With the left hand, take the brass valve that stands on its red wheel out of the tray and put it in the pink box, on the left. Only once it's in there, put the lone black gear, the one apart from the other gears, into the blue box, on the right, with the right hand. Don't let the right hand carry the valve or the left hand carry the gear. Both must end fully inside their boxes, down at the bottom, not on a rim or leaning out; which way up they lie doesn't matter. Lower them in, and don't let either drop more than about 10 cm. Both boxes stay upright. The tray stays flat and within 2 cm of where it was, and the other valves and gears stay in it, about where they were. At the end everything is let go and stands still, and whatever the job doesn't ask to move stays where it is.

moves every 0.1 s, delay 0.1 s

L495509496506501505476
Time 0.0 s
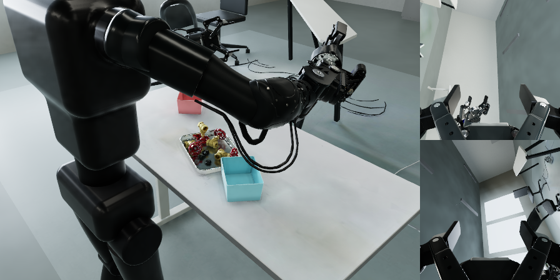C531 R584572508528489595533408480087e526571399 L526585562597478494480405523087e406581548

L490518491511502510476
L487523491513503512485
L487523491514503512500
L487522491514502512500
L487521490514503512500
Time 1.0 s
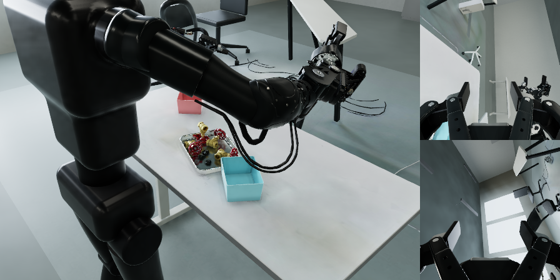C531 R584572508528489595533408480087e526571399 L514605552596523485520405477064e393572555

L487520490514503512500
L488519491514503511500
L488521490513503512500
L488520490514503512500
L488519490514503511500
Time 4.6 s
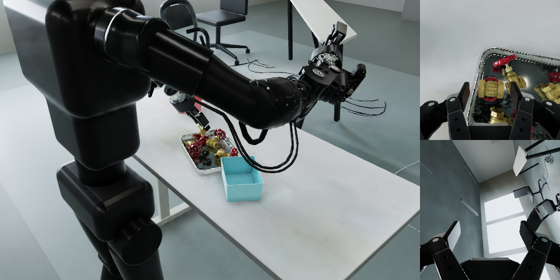C531 R584572508528489595533408480087e526571399 L495660538546584530554500416064e434557543

L501501501500500499460
L500501500499500500460
L498501500500500500460
L498501500500500500463
L498501500500500501463
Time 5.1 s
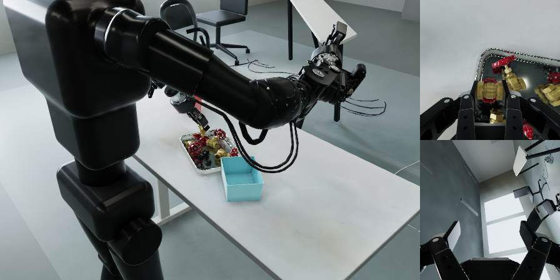C531 R584572508528489595533408480087e526571399 L496660538547583529553500415037e435556542

L498501500500500501463
L499486500
L499470500
L502461510e498460504
L500462519e495458504
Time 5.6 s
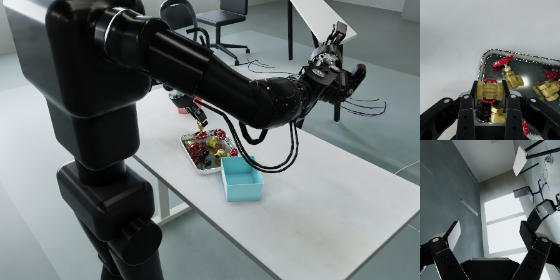C531 R584572508528489595533408480087e526571399 L494654538545584529553500416037e434551543

L501476517
L502491506
hold
hold
hold
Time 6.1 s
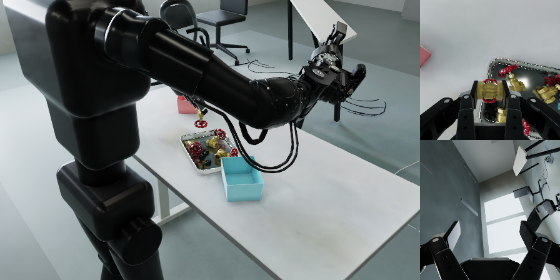C531 R584572508528489595533408480087e526571399 L494646543546584529554500416037e433542544

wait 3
L498496515500498500490
L495493529500497500490
L496493527501497499490
L496493526500497499490e496488502
L494493531500497500490e494487502
L494490541502496500490
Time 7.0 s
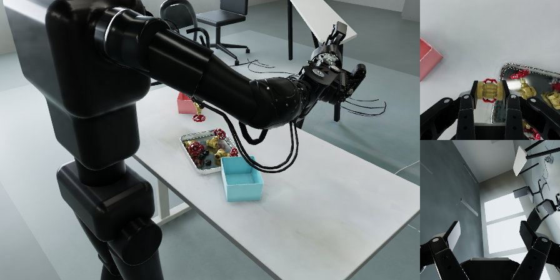C531 R584572508528489595533408480087e526571399 L492644553545584530557499418037e429538547

L496494524
L496494524500497500490
L495493530500497500490
L493490540501496499490
L495494524
